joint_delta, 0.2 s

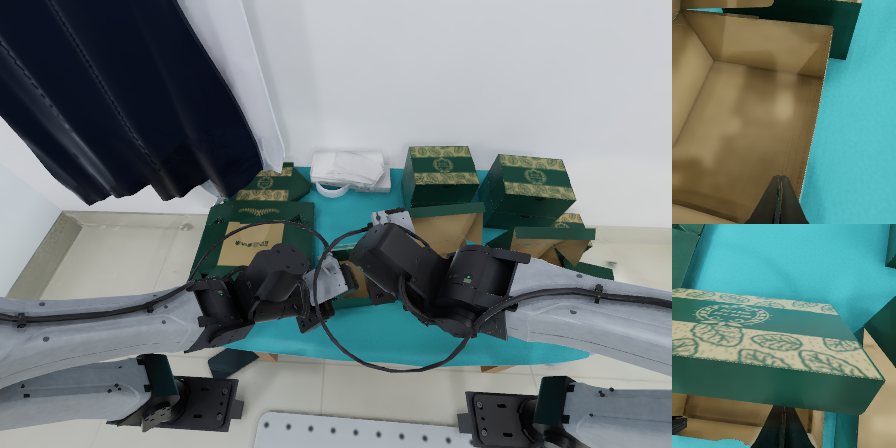R joints 63 79 53 -34 26 38, 218 -54 132, 60 19 -78, 30 -95 -1, 0. L joints -54 75 26 9 6 12, 185 25 71, 36 -67 -65, -91 -40 -8, 0. Camera -22 6 623, 55 5 -83, 5 -100 -3

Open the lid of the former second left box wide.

R452550576483470445500 L499506497496498494500
